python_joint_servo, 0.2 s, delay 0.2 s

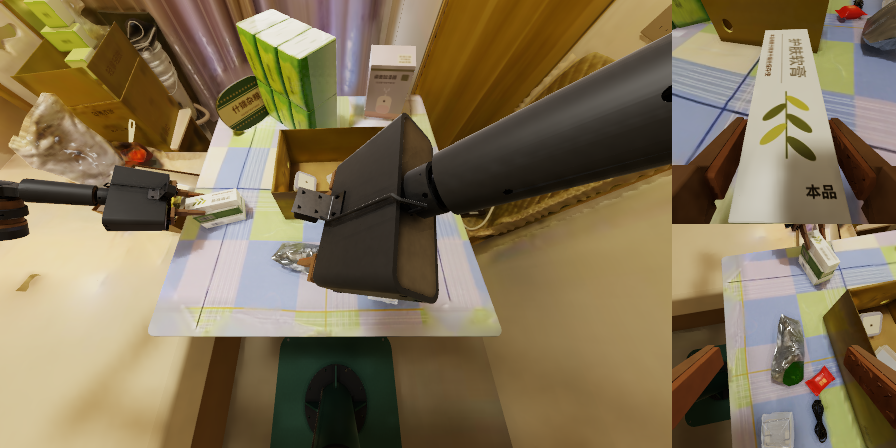R joints 85 87 132 106 2 15 -56, 437 27 262, 11 60 -79, 98 -18 0, 72. L joints -89 26 93 -115 -13 -32 -48, 591 348 75, 22 -79 -58, -96 -27 0, 43. Base. Head 0 66. Camera 346 -1 494, 41 0 -91, 0 -100 0
right.servo_j([1.492, 1.519, 2.299, 1.845, 0.026, 0.269, -0.980])
right.gripper.move(0.072)
left.servo_j([-1.546, 0.456, 1.630, -2.013, -0.230, -0.564, -0.846])
left.gripper.move(0.043)
base.move(0.000, 0.000, 0.000)
head.move(-0.001, 1.150)

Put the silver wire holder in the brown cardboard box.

left.servo_j([-1.621, 0.441, 1.717, -2.012, -0.177, -0.601, -0.867])
left.gripper.move(0.060)
base.move(0.000, 0.000, -0.002)
